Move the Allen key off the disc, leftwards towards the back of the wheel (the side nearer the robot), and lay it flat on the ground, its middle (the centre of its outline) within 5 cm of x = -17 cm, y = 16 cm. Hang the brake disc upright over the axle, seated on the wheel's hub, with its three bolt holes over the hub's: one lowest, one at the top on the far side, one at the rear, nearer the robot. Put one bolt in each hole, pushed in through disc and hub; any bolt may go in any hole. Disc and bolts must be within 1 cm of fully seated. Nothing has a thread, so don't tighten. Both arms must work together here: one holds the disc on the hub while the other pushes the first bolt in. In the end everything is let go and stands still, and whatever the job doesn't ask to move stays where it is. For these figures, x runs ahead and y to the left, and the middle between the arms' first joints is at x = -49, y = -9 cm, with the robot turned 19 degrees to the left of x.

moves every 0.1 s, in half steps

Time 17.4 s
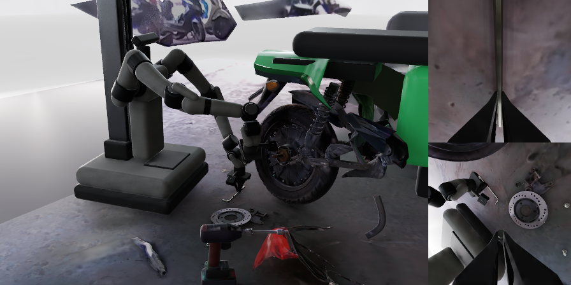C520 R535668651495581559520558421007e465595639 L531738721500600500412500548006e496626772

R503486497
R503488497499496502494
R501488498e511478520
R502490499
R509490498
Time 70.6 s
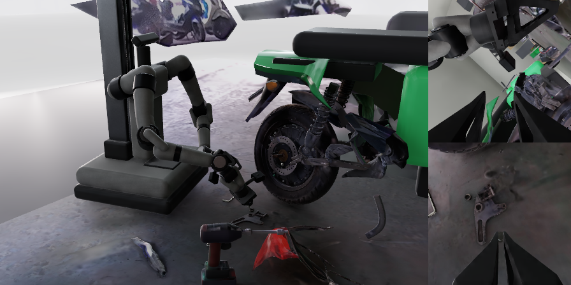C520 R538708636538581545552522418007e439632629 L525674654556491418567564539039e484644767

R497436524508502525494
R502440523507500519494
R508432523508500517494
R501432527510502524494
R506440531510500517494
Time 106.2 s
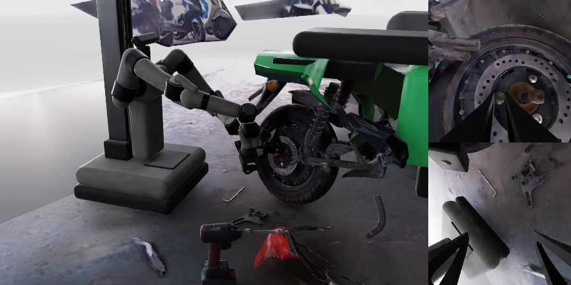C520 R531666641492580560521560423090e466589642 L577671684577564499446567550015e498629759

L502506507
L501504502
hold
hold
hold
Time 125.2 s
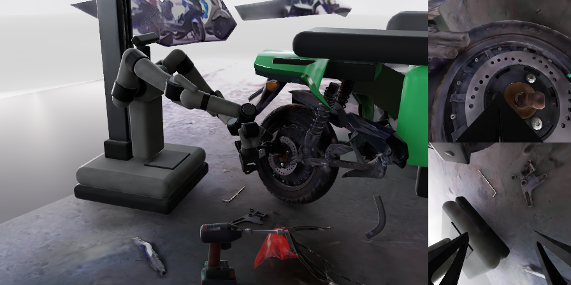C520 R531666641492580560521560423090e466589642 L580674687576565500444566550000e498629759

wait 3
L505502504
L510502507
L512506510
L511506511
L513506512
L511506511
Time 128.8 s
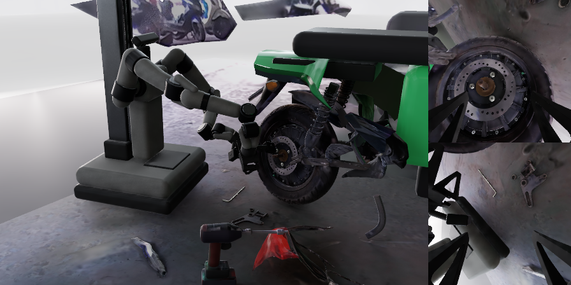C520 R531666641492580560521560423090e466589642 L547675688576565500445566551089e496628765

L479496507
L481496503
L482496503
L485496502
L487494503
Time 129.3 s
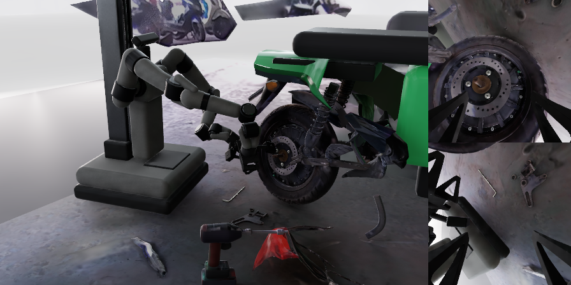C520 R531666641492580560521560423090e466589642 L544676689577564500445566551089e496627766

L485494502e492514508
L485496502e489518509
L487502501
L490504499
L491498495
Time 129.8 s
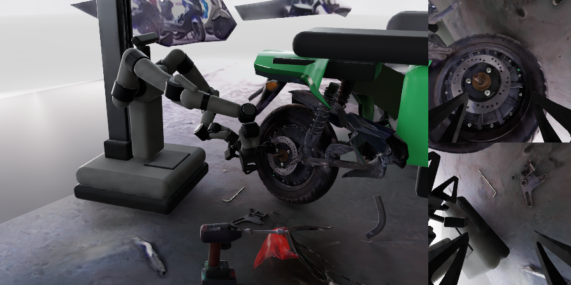C520 R531666641492580560521560423090e466589642 L543675691577563500445567550089e495628767

L491496493
L491496493
L493498496
L494500498
hold
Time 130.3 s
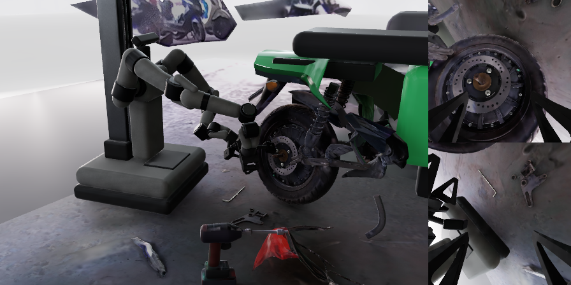C520 R531666641492580560521560423090e466589642 L542674690577564499445567550089e495628767

hold
hold
hold
hold
hold
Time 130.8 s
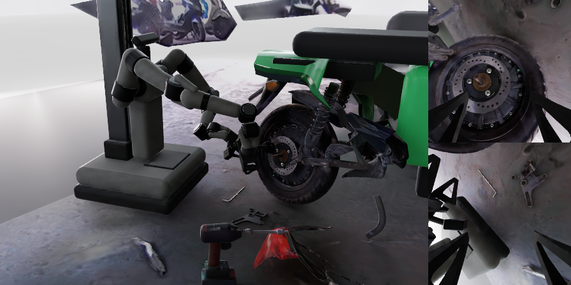C520 R531666641492580560521560423090e466589642 L542675690577564499445567551089e495628768

hold
hold
hold
hold
hold
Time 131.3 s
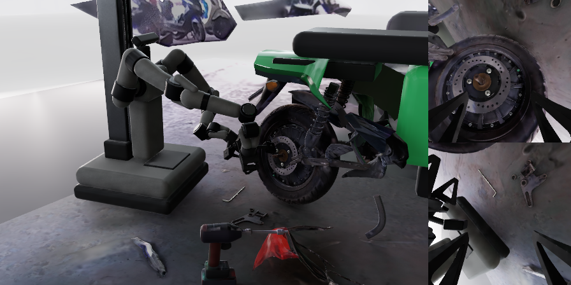C520 R531666641492580560521560423090e466589642 L542675690577564499445567551089e495628768

done
